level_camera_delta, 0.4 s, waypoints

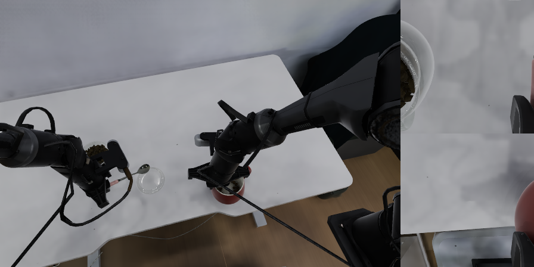R 34 587 196, -14 99 -3, 99 14 8, 4. L -250 591 185, 1 100 1, 55 0 -83, 11. Camera 704, 0 86 51, 100 0 0

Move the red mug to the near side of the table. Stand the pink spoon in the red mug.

R497493501500500500496 L501498492498500500489
